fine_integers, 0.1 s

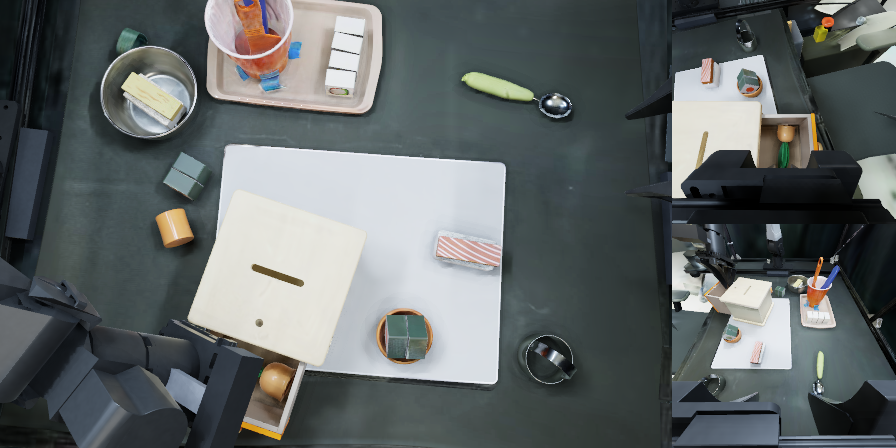R 39 -273 178, 0 76 -65, 100 0 0, 74. L -198 129 97, -14 -57 -81, -97 26 -1, 24. Camera -118 4 705, 13 2 -99, 7 -100 -1
3883,-27338,17802,-17031,-17107,-7851,7367,-19758,12867,9718,15857,-20639,5186,2391

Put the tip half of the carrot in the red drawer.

3865,-27340,17806,-17025,-17108,-7845,7367,-19736,12894,9943,15821,-20702,5200,2374
